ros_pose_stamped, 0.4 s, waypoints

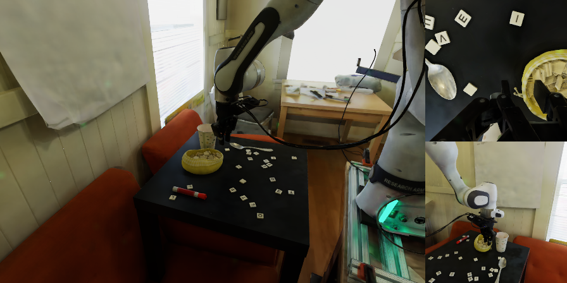R 542 -79 93, -1 0 -100, 23 97 0, 34. Camera 206 666 520, 41 -78 -47, -88 -47 1
pose: {position: {x: 0.5421, y: -0.0788, z: 0.0934}, orientation: {x: -0.117, y: -0.993, z: 0.000, w: 0.006}}
gripper: {position: 0.0342}

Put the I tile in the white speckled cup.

pose: {position: {x: 0.4690, y: -0.0577, z: 0.0415}, orientation: {x: -0.236, y: -0.972, z: 0.002, w: 0.001}}
gripper: {position: 0.0340}
